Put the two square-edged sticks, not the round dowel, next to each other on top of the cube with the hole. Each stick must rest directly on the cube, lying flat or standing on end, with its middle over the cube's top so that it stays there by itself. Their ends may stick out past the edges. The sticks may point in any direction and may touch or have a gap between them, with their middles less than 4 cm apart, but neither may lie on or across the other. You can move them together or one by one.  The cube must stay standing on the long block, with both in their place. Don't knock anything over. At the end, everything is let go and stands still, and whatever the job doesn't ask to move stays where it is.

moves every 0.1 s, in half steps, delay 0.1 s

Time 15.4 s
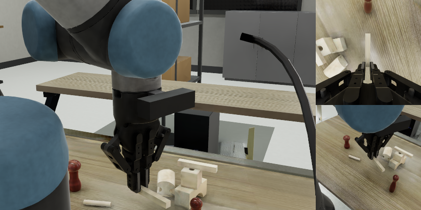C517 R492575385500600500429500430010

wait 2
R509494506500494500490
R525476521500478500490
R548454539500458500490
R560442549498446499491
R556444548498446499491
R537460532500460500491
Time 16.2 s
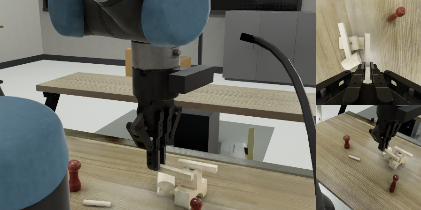C517 R501566392500600500449500414010

R517480515500480500491
R503496503
hold
hold
hold
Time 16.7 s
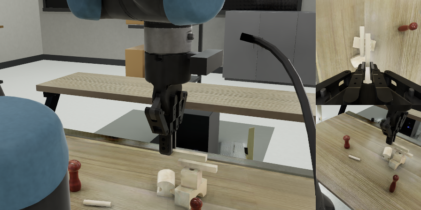C517 R504563395500600500460500408010

R498508499
R499514498
R499520498
R499522498
R499520498
R499516498
R501514498
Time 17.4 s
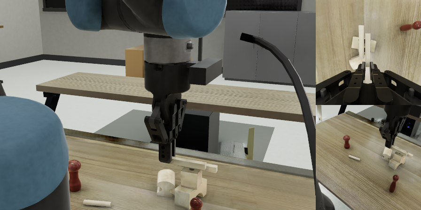C517 R504566395500600500461500408010

R501512498
R499510498
R499504498499500502517
R499504498499500502517
R498502499500500500517
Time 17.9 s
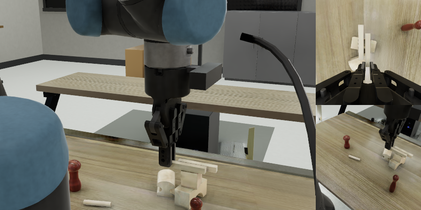C517 R504568395500600500461500408015

R498502499500500500507
hold
hold
hold
hold
